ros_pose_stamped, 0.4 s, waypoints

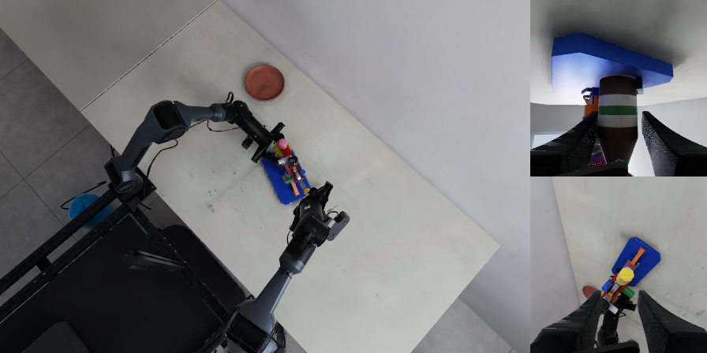R 357 -169 256, 42 32 -85, -88 -8 -47, 42. L 439 21 61, 16 -83 -53, 98 19 0, 50. Camera 105 -255 1337, 18 20 -96, 73 -68 0
right_pose: {position: {x: 0.3568, y: -0.1692, z: 0.2561}, orientation: {x: -0.733, y: 0.622, z: -0.060, w: 0.267}}
right_gripper: {position: 0.0415}
left_pose: {position: {x: 0.4386, y: 0.0209, z: 0.0611}, orientation: {x: 0.556, y: 0.675, z: -0.309, w: 0.374}}
left_gripper: {position: 0.0496}

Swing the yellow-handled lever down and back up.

right_pose: {position: {x: 0.3535, y: -0.1810, z: 0.2438}, orientation: {x: -0.685, y: 0.662, z: -0.015, w: 0.305}}
right_gripper: {position: 0.0406}
left_pose: {position: {x: 0.4387, y: 0.0208, z: 0.0612}, orientation: {x: 0.556, y: 0.675, z: -0.309, w: 0.374}}
left_gripper: {position: 0.0498}
